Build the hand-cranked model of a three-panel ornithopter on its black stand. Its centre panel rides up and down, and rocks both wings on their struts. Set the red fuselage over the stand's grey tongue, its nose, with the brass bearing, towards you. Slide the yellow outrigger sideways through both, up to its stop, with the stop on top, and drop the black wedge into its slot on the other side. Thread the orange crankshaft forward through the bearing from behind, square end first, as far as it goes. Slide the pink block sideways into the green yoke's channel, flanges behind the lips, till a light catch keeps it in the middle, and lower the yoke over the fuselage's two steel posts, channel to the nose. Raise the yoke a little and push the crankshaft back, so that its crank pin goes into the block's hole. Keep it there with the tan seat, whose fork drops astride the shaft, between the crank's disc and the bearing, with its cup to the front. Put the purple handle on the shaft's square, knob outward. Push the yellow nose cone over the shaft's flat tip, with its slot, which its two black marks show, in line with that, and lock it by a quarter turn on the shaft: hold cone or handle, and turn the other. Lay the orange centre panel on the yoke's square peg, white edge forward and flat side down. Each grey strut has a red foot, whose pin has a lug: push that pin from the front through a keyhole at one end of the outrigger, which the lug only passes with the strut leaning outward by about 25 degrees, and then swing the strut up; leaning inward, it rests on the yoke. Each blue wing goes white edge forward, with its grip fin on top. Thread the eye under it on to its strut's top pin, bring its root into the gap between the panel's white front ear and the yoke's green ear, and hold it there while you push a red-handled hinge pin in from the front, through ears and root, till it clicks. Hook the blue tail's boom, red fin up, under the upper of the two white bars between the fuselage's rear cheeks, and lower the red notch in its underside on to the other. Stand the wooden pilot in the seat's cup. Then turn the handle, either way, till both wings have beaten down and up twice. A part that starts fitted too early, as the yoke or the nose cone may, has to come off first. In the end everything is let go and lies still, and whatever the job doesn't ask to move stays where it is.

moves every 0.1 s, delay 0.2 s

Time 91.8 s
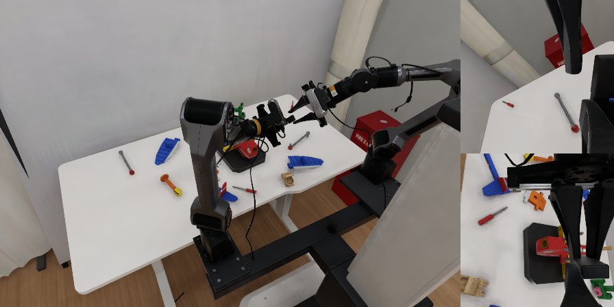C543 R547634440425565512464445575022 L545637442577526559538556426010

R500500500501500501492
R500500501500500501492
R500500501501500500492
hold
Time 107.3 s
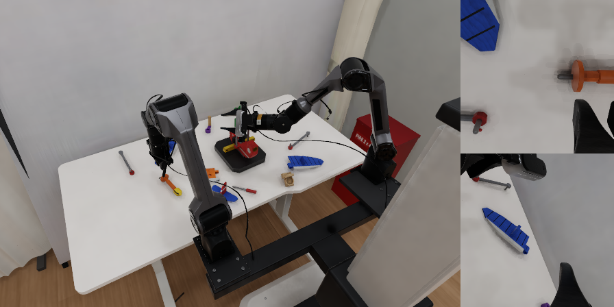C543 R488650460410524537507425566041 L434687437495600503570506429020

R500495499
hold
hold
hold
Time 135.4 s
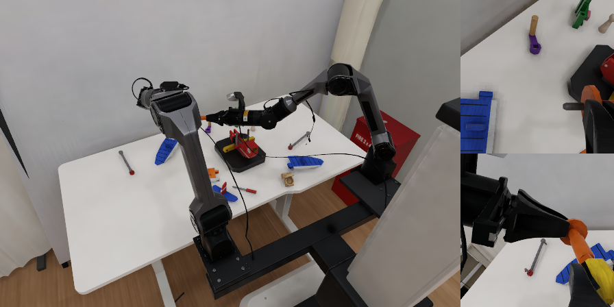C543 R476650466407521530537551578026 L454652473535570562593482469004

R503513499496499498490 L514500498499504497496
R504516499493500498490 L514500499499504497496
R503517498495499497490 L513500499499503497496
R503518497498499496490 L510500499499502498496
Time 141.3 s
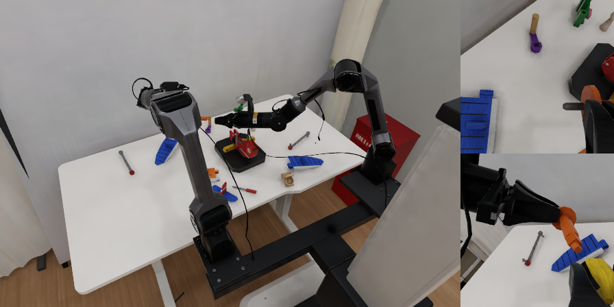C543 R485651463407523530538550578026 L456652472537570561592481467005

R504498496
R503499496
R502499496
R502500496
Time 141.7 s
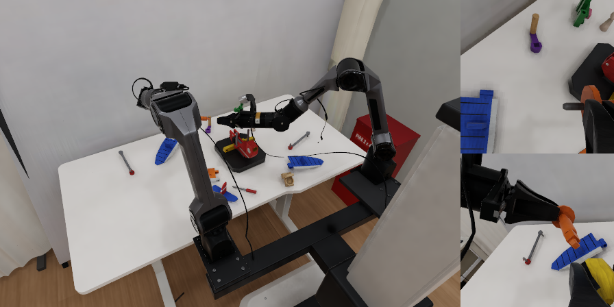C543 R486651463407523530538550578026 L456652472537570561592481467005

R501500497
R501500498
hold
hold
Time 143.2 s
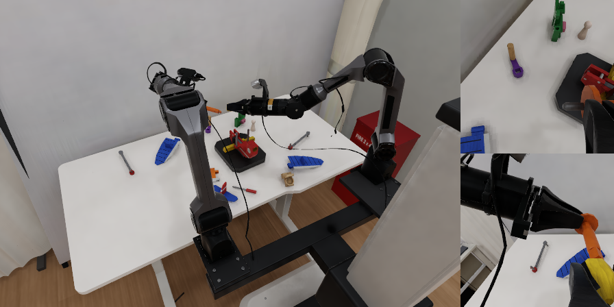C543 R499630461408521533539551577026 L475639478541571557583496445005

R541495522505506492490 L551481499500519513496
R534512539506509490490 L542500503497516512496
R530527552508512488490 L528533510490512511496
R529533558508513487490 L518561516484510511496
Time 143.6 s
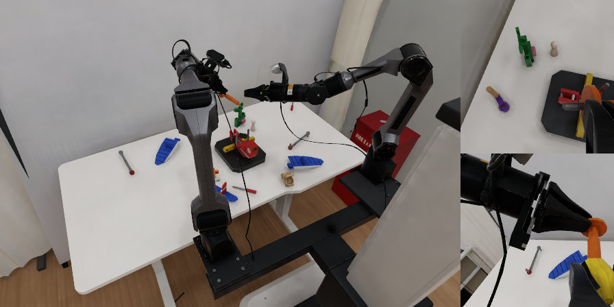C543 R513623466411523539545546577026 L494627478544574551568510427005

R531534559509512486490 L512579517481508512496
R532536559509512486490 L511584514480508512496
R536536557508512486490 L511581509482507512496
R538535555507511486490 L511577506483507512496
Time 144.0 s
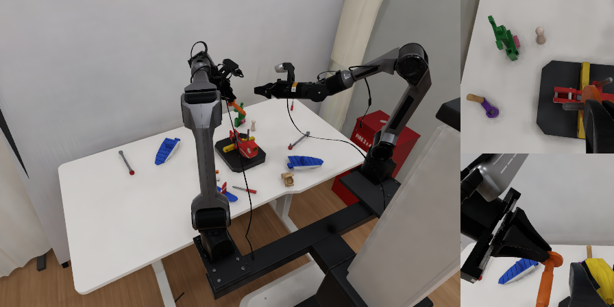C543 R524632486421530554562533571026 L500648484538586534558506419005

R542535552507511485490 L508561502487505510496
R545534550506511485490 L505547499490504508496
R548535546505510485490 L501527497493502505496
R550535544504510485490 L499513497496501503496
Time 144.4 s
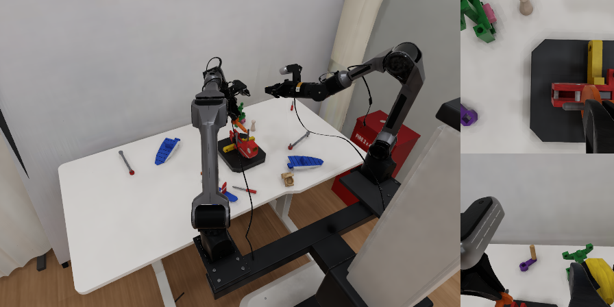C543 R539642503435536566575519563026 L504669486531593519553500415005

R538538543503508487490 L498507497497501502496
R526541542503507489490 L499506497498501502496
R507547543502504492490 L499506496497501502496
R492549546502502495490 L499507496497500502496
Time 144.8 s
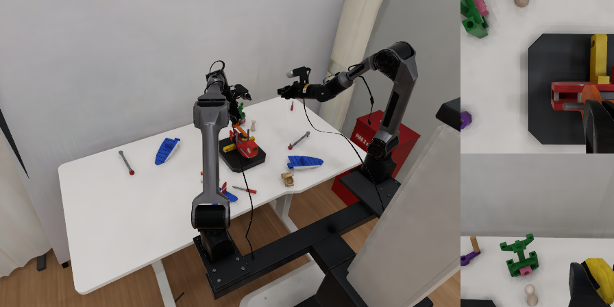C543 R553654517448543574584507554026 L504671487529594518552500415005

R486554544502501497490 L499506497
R486558541502500498490 L500504498
R490561535 L500502499
R493563531502500498490
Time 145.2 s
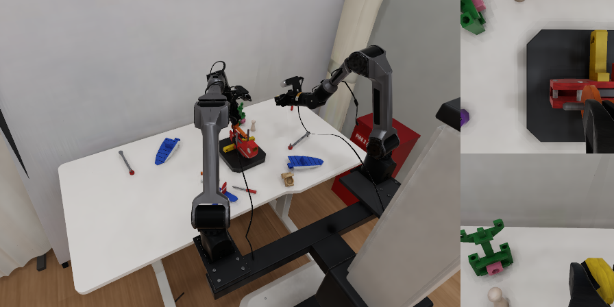C543 R550673530452545576585504552026 L503672486528595516552499415005

R496557523
R498551516
R499535510
R499522507
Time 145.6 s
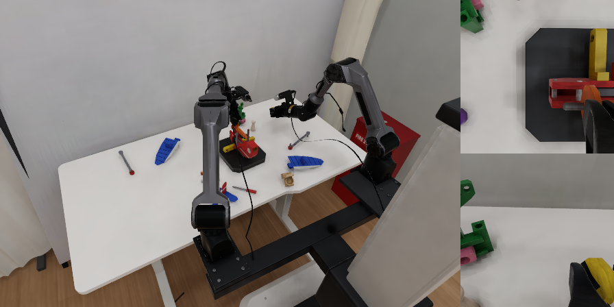C543 R549695538453545576586502551026 L504673486528595515552499415005

R499510505
R499504505
R500502504
R500502504
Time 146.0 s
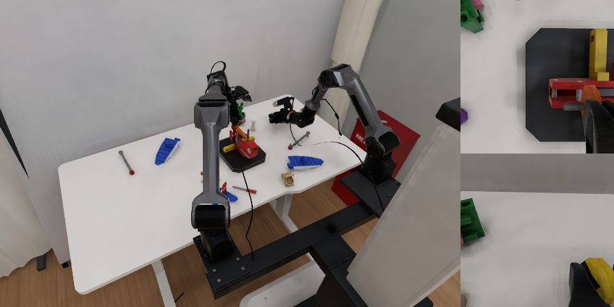C543 R549698538453545576586502552026 L504673486528595515552499415005

R500503503
R500503503
R501502503
R501501502
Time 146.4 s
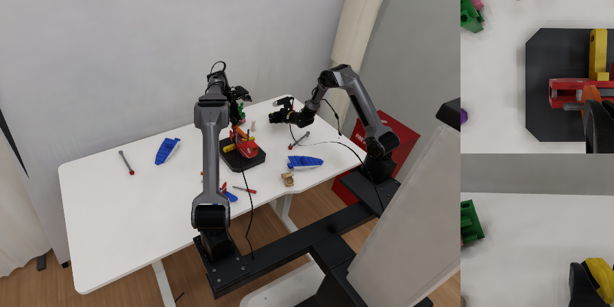C543 R548698539453544576586502552026 L504673486528595515552499415005

hold
hold
hold
hold
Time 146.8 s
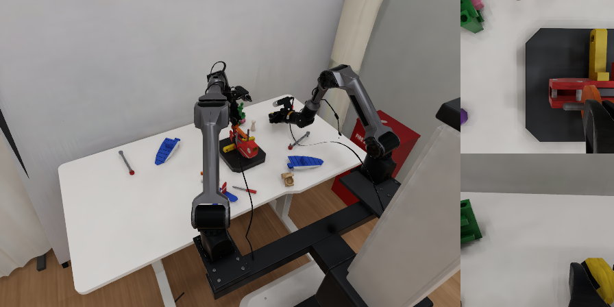C543 R549699539453544576585501552026 L504673486528595515552499415005

R498504499
R497508499
R496507499
R497507499
R498507500
R498507500
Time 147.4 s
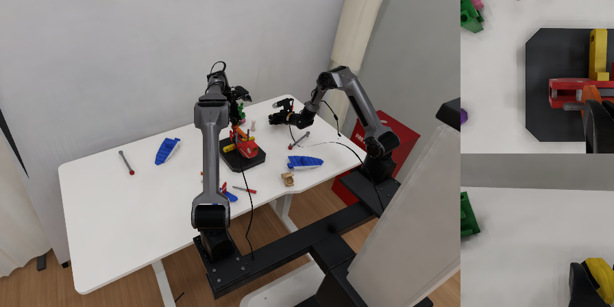C543 R549701539453545576585501552026 L504673486528595515552499415005

R498508500
R498506500
R498505500
R499504499
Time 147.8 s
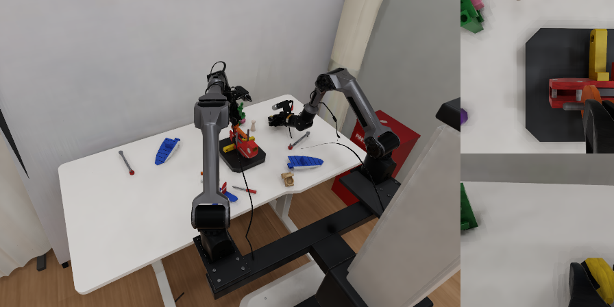C543 R548703540453544576585501552026 L504673486528595515552499415005

R499503498
R499504497
R500504497
R500504497
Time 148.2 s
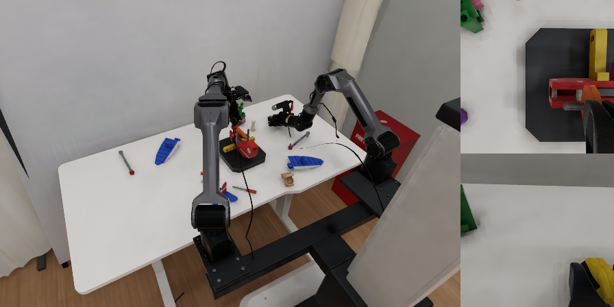C543 R548703540453543577585501552026 L504673486528595515552499415005

R499503497
R499503497
R500503498
R500503498
R500503498
R500503498
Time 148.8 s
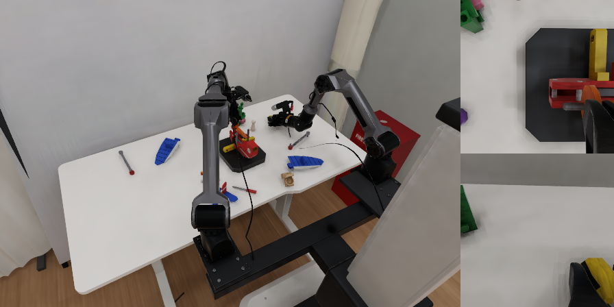C543 R548703540453543577586501551026 L504673486528595515552499415005

R500503499
R500503499
R500502499
R501502499
R501502499
R500502499
R500502499
R501502499
R500502499
R500502499
R499501499
R497501498
R497501498500500500514
R497501498500499500513
R498500499500499500508
R500492504
R500490505502501502500
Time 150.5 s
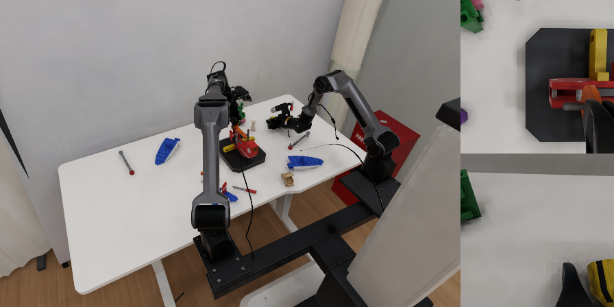C543 R547707538453546575585501552037 L504673486528595515552499415005

R500490505502501502500
R500490504
R500491504
R499491504
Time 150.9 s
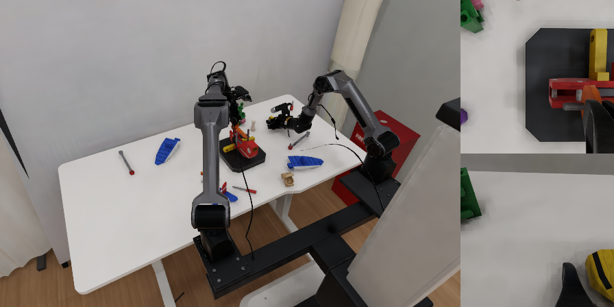C543 R547706538453546576585501552037 L504673486528595515552499415005

R499492503
R499494502
R499497501
hold
hold
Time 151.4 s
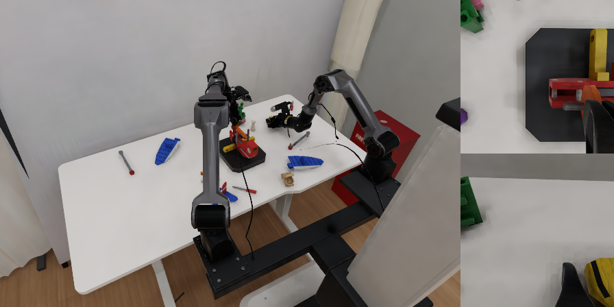C543 R547705539453545576585501552037 L504673486528595515552499415005

R504497498 L502504497
R507496495 L504508494500501499496
R512492485 L506510492
R515489478 L507505493
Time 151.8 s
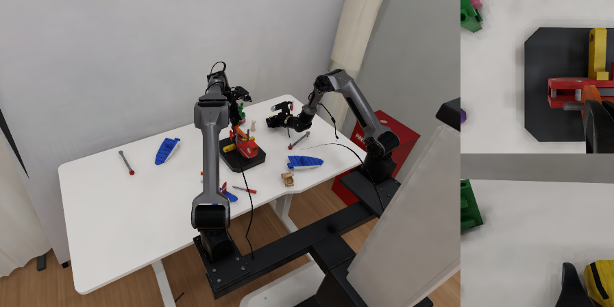C543 R547704538453544576585501552037 L504675484528595513552497415005

R512480469499495502500 L506498498503501499496
R506473463498490503500 L504494501504500499496
R499467454496484504500 L502492503503500499496
R496464447495480505500 L502493503
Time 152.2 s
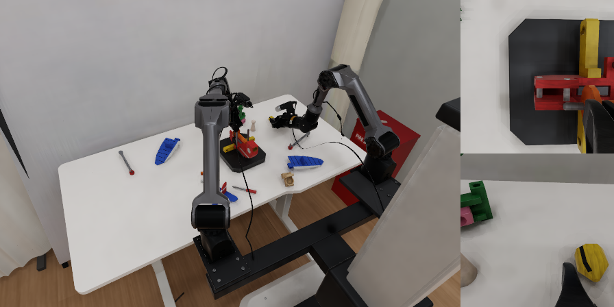C543 R551697529449544574583503556037 L505678481528595512552496414005

R496467441494479505500 L502493503
R497470438493479504500 L502493503
R494475437492479503500 L502494503
R492477436492480502500 L501495502
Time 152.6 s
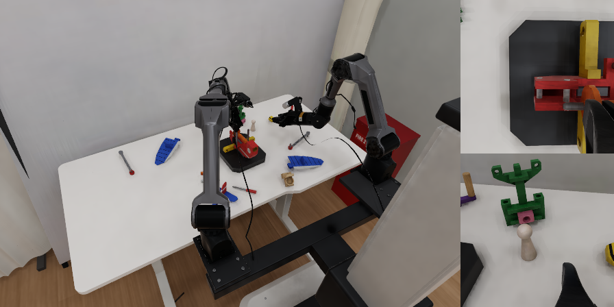C543 R549684511431544558568511572037 L505677482528595512552496415005

R491481434492480500500 L500497502
R491484432491480499500
R494488431491480497500
R498491432492480496500
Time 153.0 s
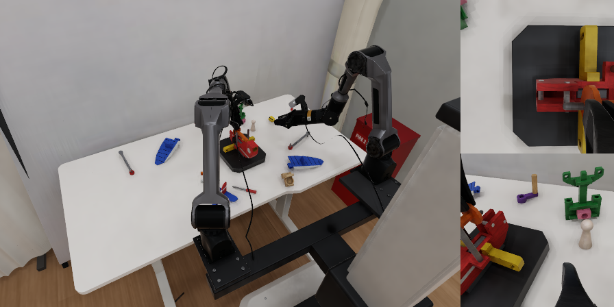C543 R545674491419544538550519584037 L505676482528595514552497414005

R501496446494485495500
R503500459495489495500
R503504477497494496500
R504506489498497497500
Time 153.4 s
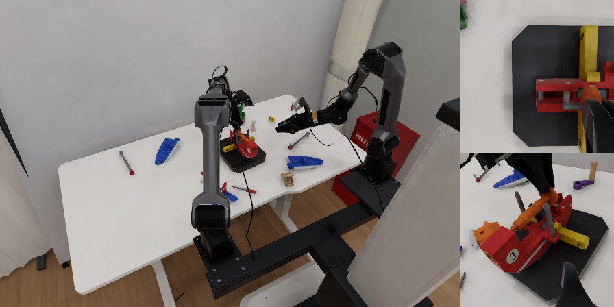C543 R544669472414547520534524591037 L505676482528595514552497414005

R503506494499499498500
R503506496
R503505497
R502505497
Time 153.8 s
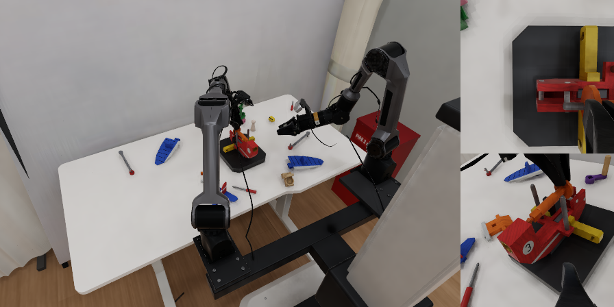C543 R544670470414548517532525591037 L505676482528595514552497414005

R501504498
R501503499
R501503499
R501503500
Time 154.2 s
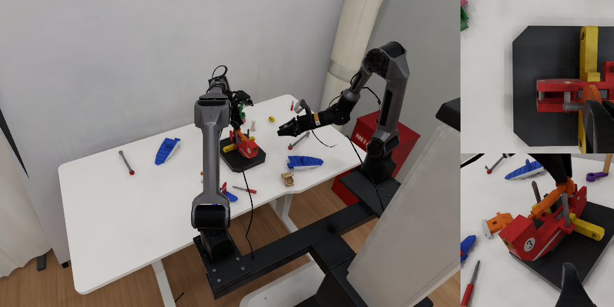C543 R545670469414549517532524592037 L505676482528595514552497414005

R501502500
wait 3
L501501500501500501496
L501502501
L501502500
L501501498
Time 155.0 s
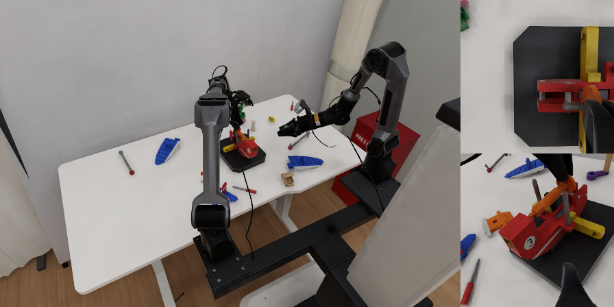C543 R545670469414549517532524592037 L505676483528595515552498415005

L501502497
L501502497
L502501496
L503500495
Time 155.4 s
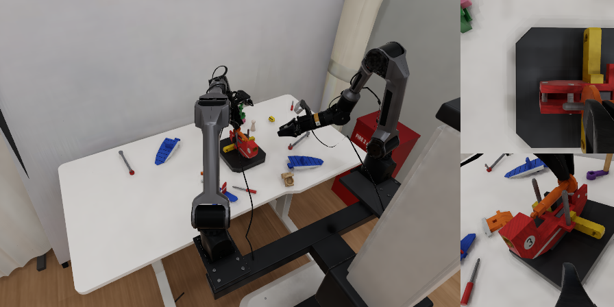C543 R545671469415549517532524592037 L505676483528595515552498415005

L503500494
L503499495
L503499495
L502499495
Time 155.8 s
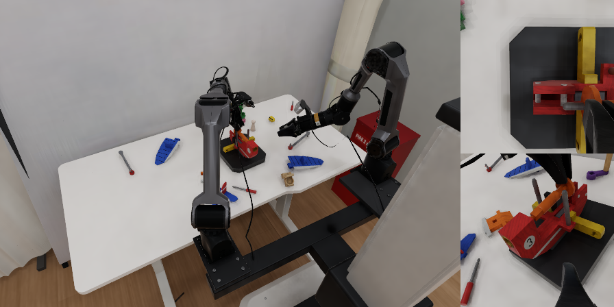C543 R545671469415549517532524592037 L507677481528595514552498414005

L502499496
L501499497
L501499497
L501499497
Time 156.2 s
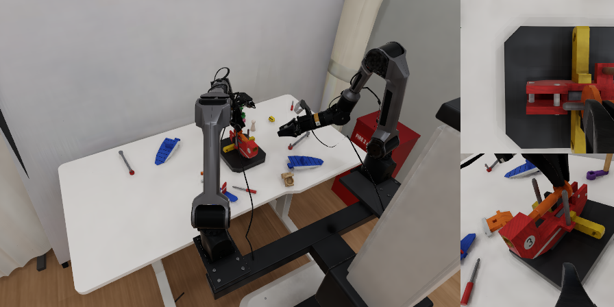C543 R545671469415549517532524592037 L507677480528595515552498414005

L501499498
L502498498
L503499495
L504499493
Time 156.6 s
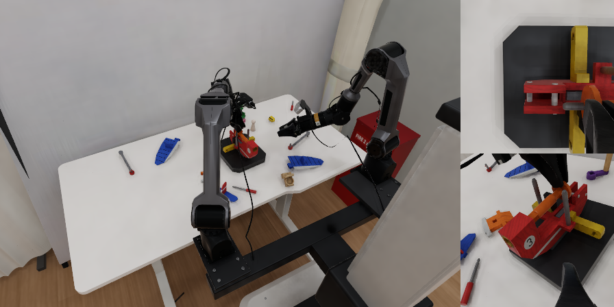C543 R545671469415549517532524592037 L507677479528595515552498414005

L505500491
L504500493
L502499496
L501499498
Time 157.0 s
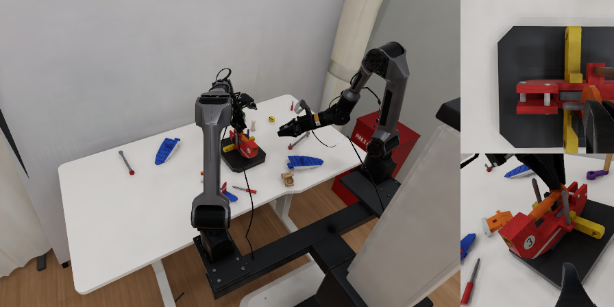C543 R545671469415549517532524592037 L509676477528595515551499414005

hold
hold
L503500494
L505500490
L506500489
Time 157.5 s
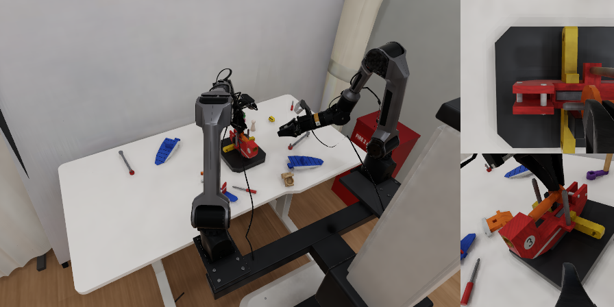C543 R545671469415549517532524592037 L509676477528595515551499414005

L505500492
L504501493
L504501493
L504500492
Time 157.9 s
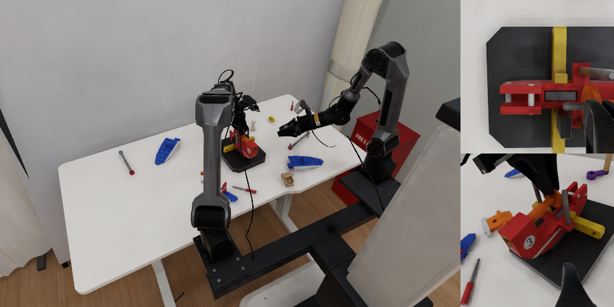C543 R545671469415549517532524592037 L511676474527595515551499414005

L504500491
L504500492
L502500495
L501501497
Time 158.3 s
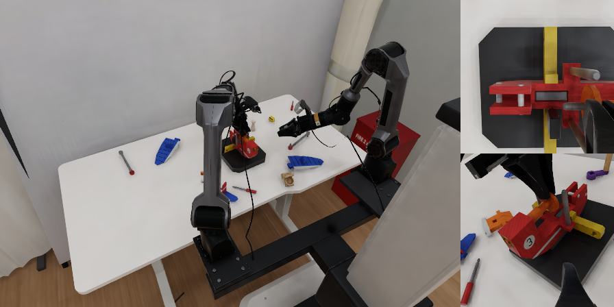C543 R545671469415549517532524592037 L512676472527595516551499414005

hold
hold
L503500494
L504501490
L505501489
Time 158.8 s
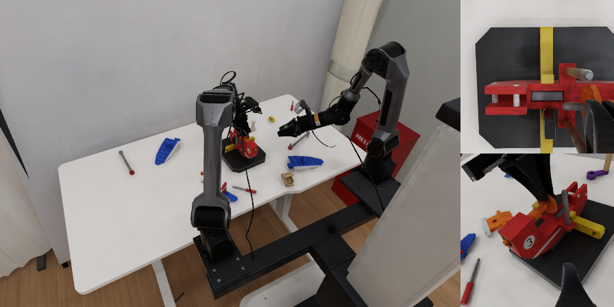C543 R545671469415549517532524592037 L512676471527595516551499414005

L505501490
L504501491
L504501491
L504501491
